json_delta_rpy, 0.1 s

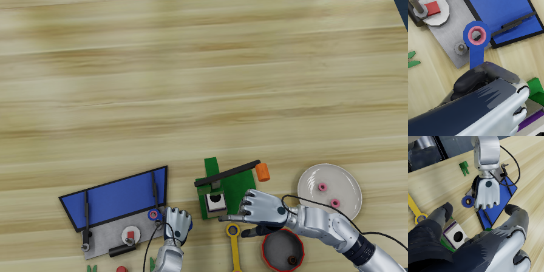R 207 -13 289, -10 69 -72, 38 69 62, 58, tips 17 60 138, 18 132 135, -1 78 86, -15 79 84, -29 84 78. L 258 132 91, 25 21 -95, 93 -33 17, 15, tips -4 85 130, -7 113 131, 4 82 83, 18 84 81, 32 88 73. Camera 71 45 1030, 43 0 -90, -5 -100 -2

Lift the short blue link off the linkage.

{"right": {"position": {"x": 0.7, "y": -2.3, "z": 10.1}, "rotation": {"roll": 2.0, "pitch": 3.0, "yaw": -0.4}, "grip": 0.67}, "left": {"position": {"x": -8.6, "y": -8.9, "z": -6.6}, "rotation": {"roll": -0.4, "pitch": 0.8, "yaw": -3.6}, "grip": 0.00}}
